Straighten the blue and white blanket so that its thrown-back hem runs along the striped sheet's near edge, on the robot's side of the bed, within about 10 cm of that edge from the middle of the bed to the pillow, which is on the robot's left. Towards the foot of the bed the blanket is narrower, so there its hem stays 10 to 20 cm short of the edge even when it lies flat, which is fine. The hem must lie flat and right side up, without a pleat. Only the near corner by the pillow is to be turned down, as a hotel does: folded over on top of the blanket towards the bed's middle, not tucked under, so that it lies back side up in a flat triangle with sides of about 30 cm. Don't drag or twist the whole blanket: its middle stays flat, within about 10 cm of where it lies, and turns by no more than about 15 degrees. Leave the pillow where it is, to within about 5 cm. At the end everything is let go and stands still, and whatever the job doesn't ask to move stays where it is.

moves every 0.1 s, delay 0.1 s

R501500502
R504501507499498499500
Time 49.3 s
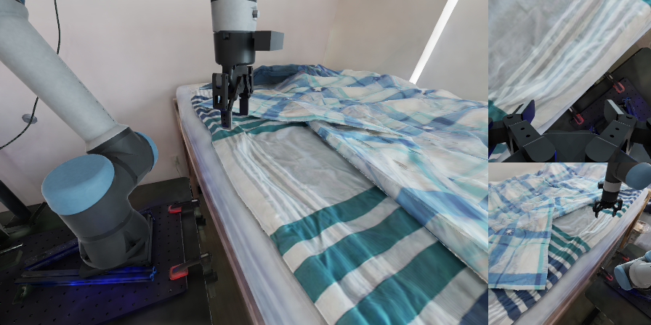C535 R493538347500600499462499408085

R508502516497495498500
R512504527496492497500
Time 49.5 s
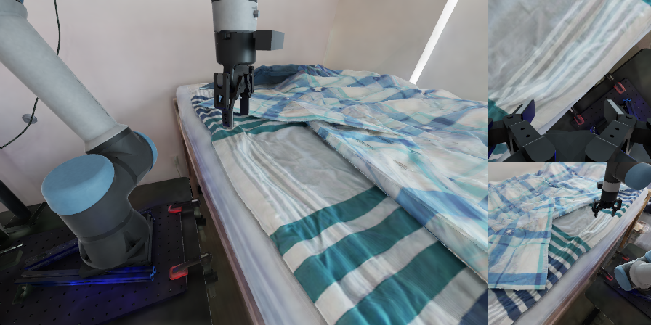C535 R494538349501600498463498407085

R515505538495490496500
R516506548495489494500
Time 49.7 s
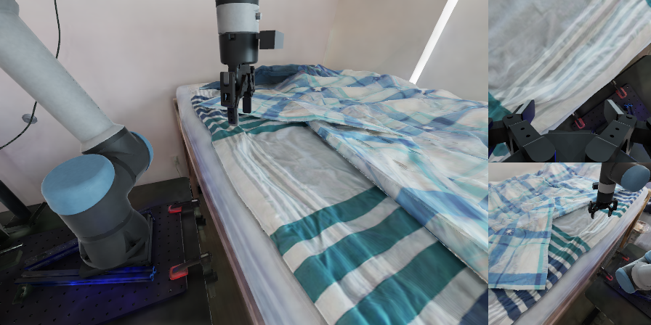C535 R496539352503600496467497406085

R514508559495487492500
R510509571495486491500
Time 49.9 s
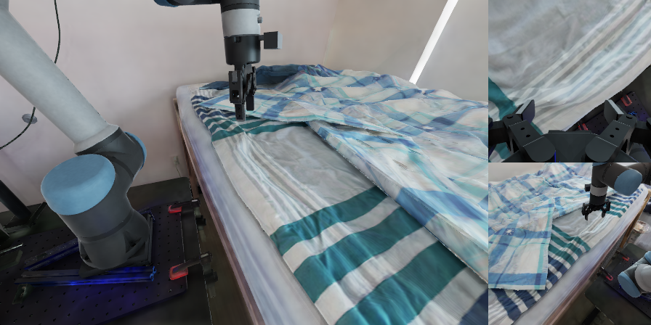C535 R500540363508599492475495403085

R503511581496485490500
R495512589497485490500
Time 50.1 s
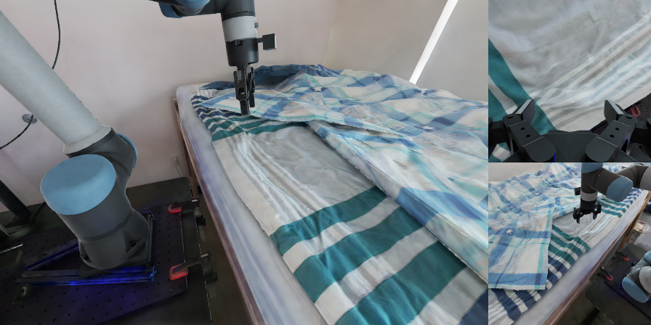C535 R501542376515598491484493402085

R485513595498484489500
R474514600500484489500
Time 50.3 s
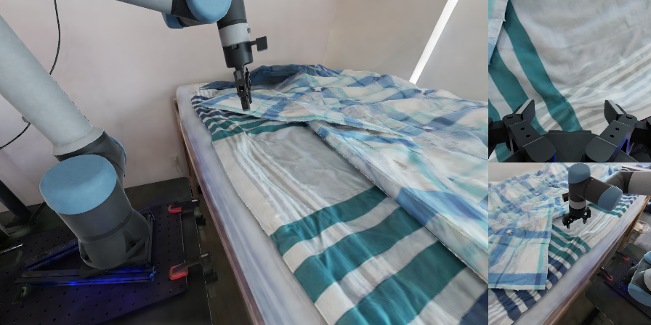C535 R500544393522597491493492401085

R462515600501484488500
R451516597503485489500
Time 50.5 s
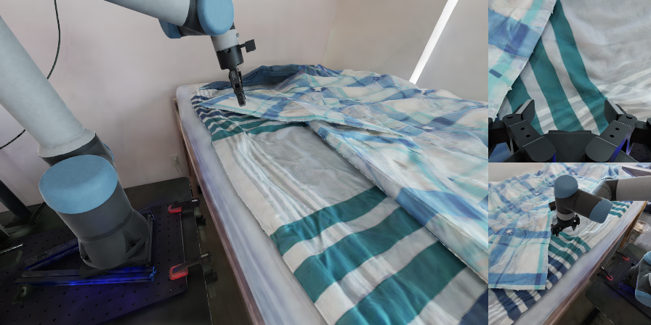C535 R496546411530595493502492400085

R443515590504485489500
R437515581505486491500
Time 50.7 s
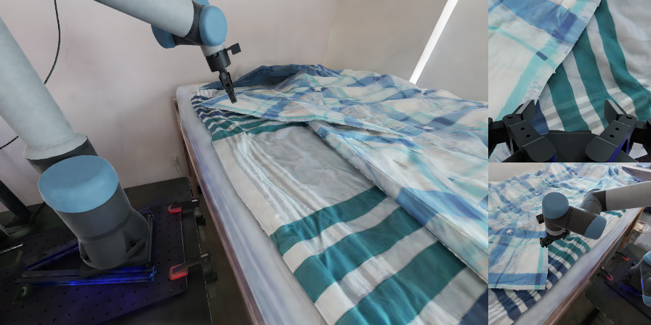C535 R489548424536593497509493401085

R436514570505488492500
R439513558504490494500
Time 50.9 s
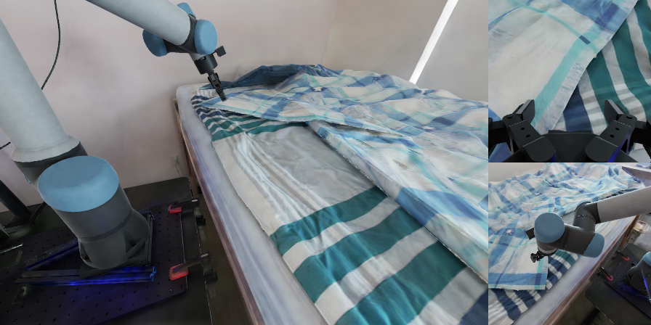C535 R478550440542591504518496402085

R446511545504492495500
R458509532503494496500
